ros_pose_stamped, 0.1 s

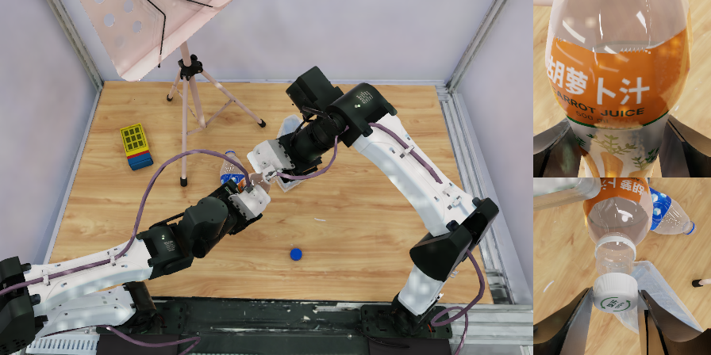R 247 -16 290, -6 60 -79, 78 52 33, 29. L 236 77 177, 79 -49 -37, -61 -65 -45, 49. Camera -164 5 960, 50 1 -86, 1 -100 -1
right_pose: {position: {x: 0.2468, y: -0.0155, z: 0.2897}, orientation: {x: -0.405, y: -0.856, z: -0.274, w: 0.166}}
right_gripper: {position: 0.0294}
left_pose: {position: {x: 0.2365, y: 0.0768, z: 0.1771}, orientation: {x: 0.713, y: -0.418, z: 0.563, w: 0.011}}
left_gripper: {position: 0.0494}

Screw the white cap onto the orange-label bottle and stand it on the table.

right_pose: {position: {x: 0.2425, y: -0.0078, z: 0.2886}, orientation: {x: -0.400, y: -0.855, z: -0.287, w: 0.162}}
right_gripper: {position: 0.0000}
left_pose: {position: {x: 0.2365, y: 0.0767, z: 0.1771}, orientation: {x: 0.713, y: -0.418, z: 0.563, w: 0.011}}
left_gripper: {position: 0.0061}
